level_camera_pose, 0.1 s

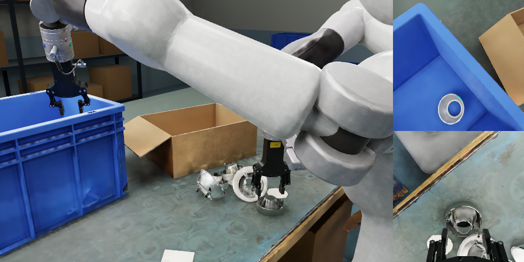R 183 419 759, 0 100 0, -99 0 -16, 53. L -304 227 810, -6 94 34, 99 0 17, 37. Camera 479, 0 33 94, 100 0 0
R546605440500600500401500484053 L424557452494594534599500517037

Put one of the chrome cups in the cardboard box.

R546610439500600500401500484052 L424557452494594534599500517038
